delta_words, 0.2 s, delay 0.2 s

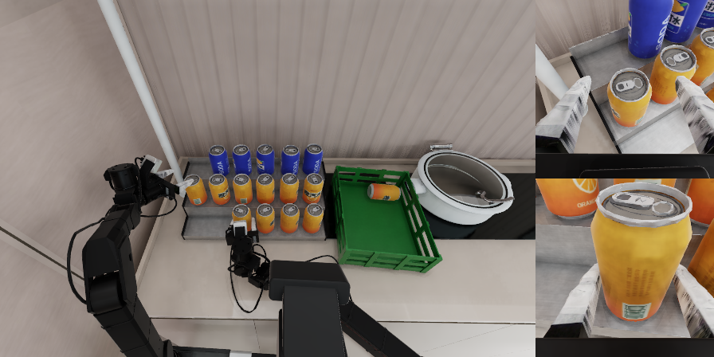R -96 755 467, -9 12 99, 100 -2 9, 66. L -289 576 524, 49 32 81, 86 0 -51, 81. Camera 843, 0 75 67, 100 1 0

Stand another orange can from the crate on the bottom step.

R right 1 down 5 near 4 tipaway 0 open 15 L right 0 tipaway 0 open 1
